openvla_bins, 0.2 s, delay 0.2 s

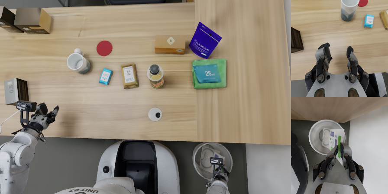R 471 432 1105, 44 -28 85, 88 -5 -47, 7. L -445 51 847, 15 -66 74, 99 9 -12, 49. Camera 936, -10 -15 -98

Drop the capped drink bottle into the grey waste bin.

128 129 128 128 128 127 148 128 128 128 128 128 128 107
